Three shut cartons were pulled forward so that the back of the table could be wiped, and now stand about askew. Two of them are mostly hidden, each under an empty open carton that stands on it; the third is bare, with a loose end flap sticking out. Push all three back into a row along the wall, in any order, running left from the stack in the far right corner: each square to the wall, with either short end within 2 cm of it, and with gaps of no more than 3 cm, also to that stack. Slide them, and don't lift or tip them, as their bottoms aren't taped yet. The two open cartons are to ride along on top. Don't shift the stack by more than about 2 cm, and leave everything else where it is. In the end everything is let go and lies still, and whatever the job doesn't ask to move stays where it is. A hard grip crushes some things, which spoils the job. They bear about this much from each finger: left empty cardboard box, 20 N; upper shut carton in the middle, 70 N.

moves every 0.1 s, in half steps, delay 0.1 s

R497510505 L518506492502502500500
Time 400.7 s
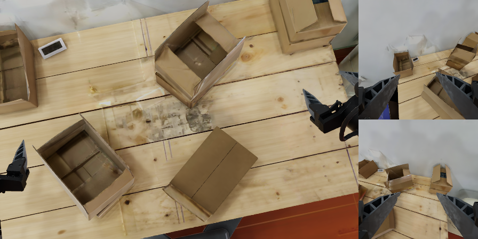C575 R567693327464559572590502544079e629627220 L420694298504559581600500495079e408630172

R494522511 L536510483502506500500
R491530514498500498500 L553518474502508498500
R488532518 L557518473504508499500e528522473
R486532519500502500500 L562522470503508497500e533526470
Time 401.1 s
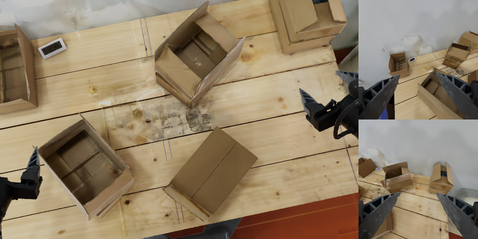C575 R566698329465559572590501543079e630626226 L429697294507557582599501490079e410631170

R486536519 L561518474505508497500
R484536517498500500500 L563518475505510497500
R486536519 L564522469503510497500
R486536519498500498500 L562520466502508498500e527512477
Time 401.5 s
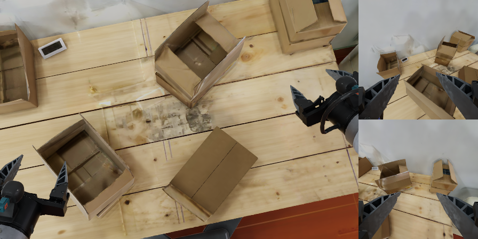C575 R564706333466559573591501541079e630624240 L441701289514554583599501483079e415633166

R488538520 L562520466502508498500e532516474
R484538519 L562514468505508497500
R486540517497498495500 L564510467503510497500
R485544513495498495500 L563512462501510496500
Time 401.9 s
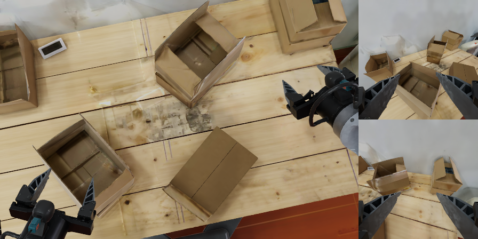C575 R562713338468560573592501540079e627619258 L453704282519552583597501477079e419634162

R484544515 L563510462500510498500e522500482
R484546515 L561512462500510498500e525502481
R484546515497500497500 L561508464501508496500
R484548515 L561514462498510498500
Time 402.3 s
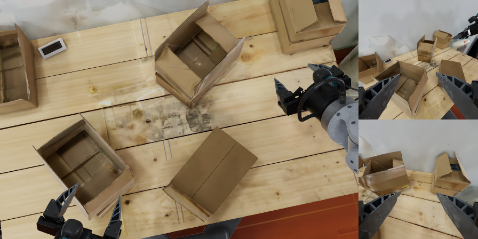C575 R560721341469561573592500539079e619618273 L466706275526550583595501470079e421633160

R484548517498500500500 L561516464496510499500
R486552517496502499500 L558526468496510499500
R484554519 L557532471496512499500
R481552521498500500500 L549546480496512501500
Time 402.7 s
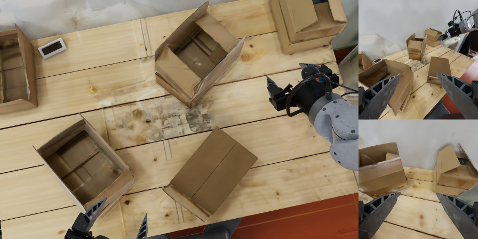C575 R557730346470562572593500538079e612623282 L478710268532552579593500462079e422636160

R482552519497502497500 L544552487496512501500
R482548517 L536560493496510501500
R482544519 L529564498495510503500
R486544517498502500500 L524566503495510503500
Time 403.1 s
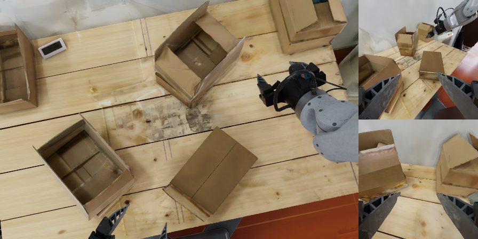C575 R555740351472563572593499537079e605629288 L486722266538555575589500455079e424645163

R486542515 L521566507496510501500
R484538515 L519566508498508502500
R488538516498502500500 L518568510497508503500
R489538514 L520566510496508501500
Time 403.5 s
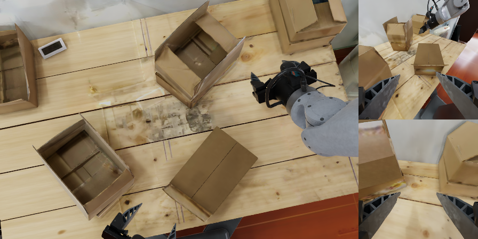C575 R553747354473564572594499535079e599636290 L490736267542557570586500449079e428655167

R487538514 L520566512496508501500
R487536512498502502500 L518562512497508503500
R490530510 L516550512498506502500
R490526508 L514540509498504502500
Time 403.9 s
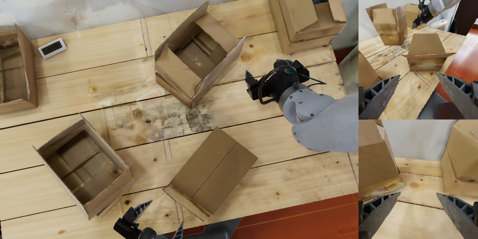C575 R551754358474564572594500535079e594641291 L494749269545560566583500444079e432663171

R495516503 L507524506
R495512503498502500500 L507520504500504500500
R495512505 L507522504
R493512505 L505520505498502502500
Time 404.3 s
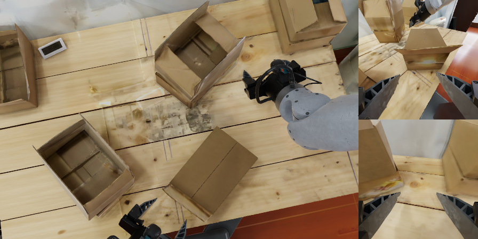C575 R550756359474565572594500534079e592644291 L495753270546561565582500442079e433667174

R496512501 L505516503
R498510502 L505514503500502500500
R498508502 L506514501
R496508501 L503512503500502500500
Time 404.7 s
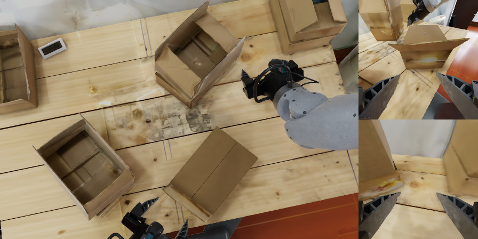C575 R550758359474565572594500534079e591645291 L496755271546561565581500442079e434668175

R496508501 L504512501
R496508501 L503512503500502502500
R498506502 L504508501
hold
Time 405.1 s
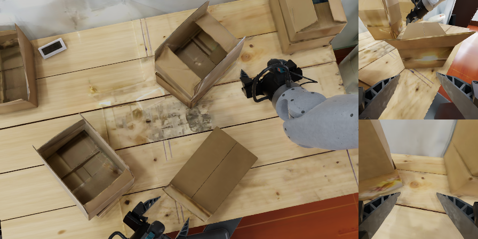C575 R549759360474565572594500534079e590646291 L497757271546561564581501441079e435669176

hold
hold
hold
hold
hold
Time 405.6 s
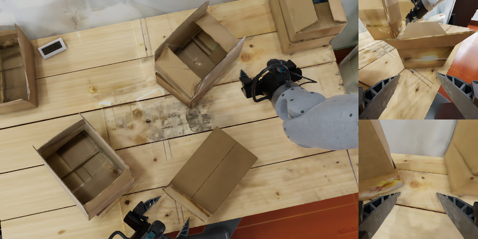C575 R549759360474565571594500534079e589647292 L497757271546561564581501441079e435670176

hold
R489500512
R477502524
R469500528500498500500
R470500526498496500500
R467498532500492500500
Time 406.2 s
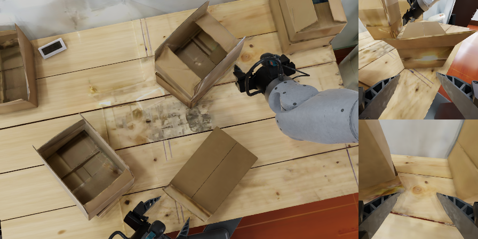C575 R545760364474566570594500535079e585648292 L497757271546561564581501441079e435670176

R459496536502488500500
R451498538502486500500
R445498537500484500500
R465498521500490500500
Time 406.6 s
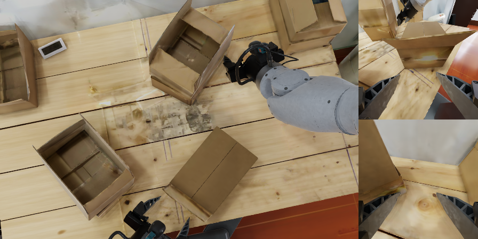C575 R535759372467566567590500544079e579651293 L497757271546561564581501441079e435670176

R466498515502492500500
R462500514500490500500
R458498515502488500500
R474498509502492500500
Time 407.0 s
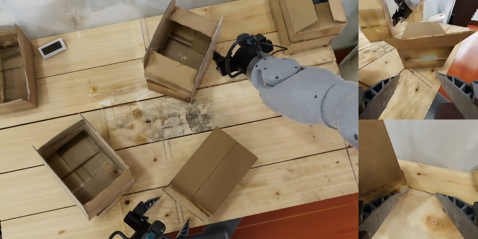C575 R529759375463566566587500549079e575653294 L497757271546561564581501441079e435670176

R481502504500494500500
R477500503500494500500
R475498503500494500500
R477500501500492500500
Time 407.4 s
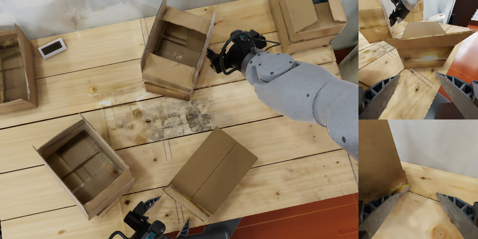C575 R526759376461566564586501552079e571654294 L497757271546561564581501441079e435670176

R483500502502494498500
R485500501502494498500
R484500501500494500500
R484500501
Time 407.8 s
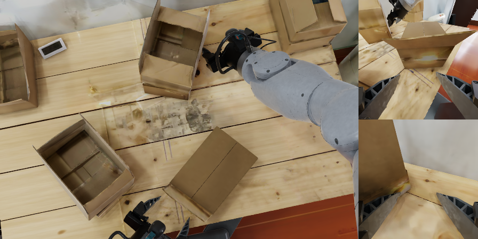C575 R524759377459566563584500554079e570655293 L497757271546561564581501441079e435670176

R485500501500496498500
R490500498
R495500497
hold
